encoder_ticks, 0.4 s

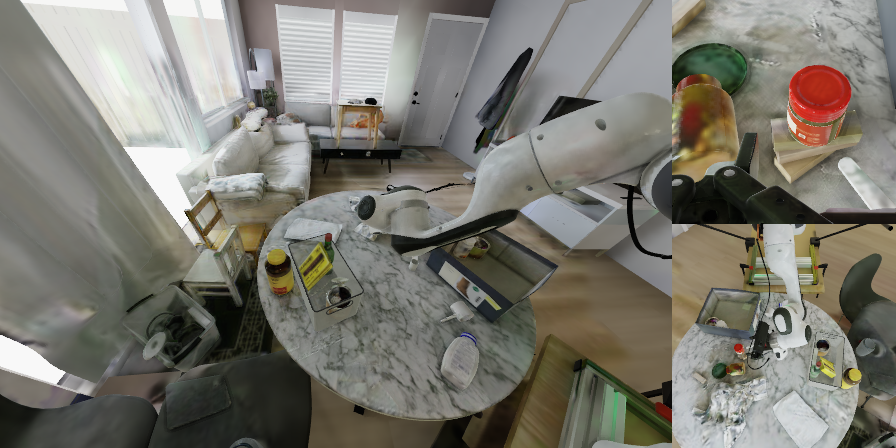R joints -6 41 10 -94 -65 106 -46, 642 -173 118, -8 -81 -57, -100 10 0, 88. Camera 381 449 609, 60 -50 -63, -61 -79 5
1975,2511,2163,981,1308,3250,1524,88

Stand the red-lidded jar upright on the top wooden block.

done
